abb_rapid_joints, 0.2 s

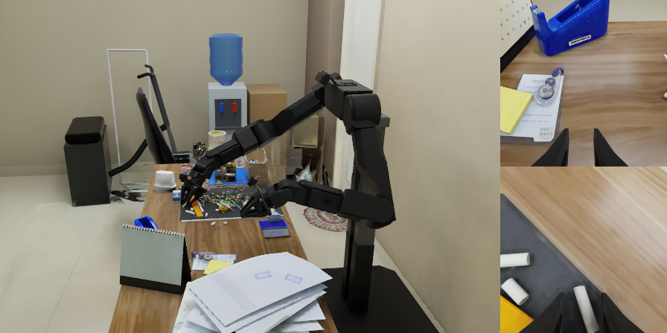R joints -57 4 60 -26 -38 23 28, 657 -30 22, 49 41 -77, 72 -69 9, 29. L joints -2 -34 -6 110 32 14 -42, 434 326 135, 86 -3 -50, -3 -100 1, 20. Camera 533 1733 824, -8 -94 -34, -100 9 0
T_ROB_R: MoveAbsJ [-56.7,4.2,60.0,-25.8,-37.9,22.5,27.5], vmax, fine, tool0;
T_ROB_R: g_MoveTo 28.9;
T_ROB_L: MoveAbsJ [-1.8,-33.9,-6.5,110.5,31.7,14.0,-42.0], vmax, fine, tool0;
T_ROB_L: g_MoveTo 19.5;

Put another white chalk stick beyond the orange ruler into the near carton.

T_ROB_R: MoveAbsJ [-56.9,3.7,60.4,-24.2,-37.6,22.8,27.2], vmax, fine, tool0;
T_ROB_R: g_MoveTo 29.6;
T_ROB_L: g_MoveTo 19.9;
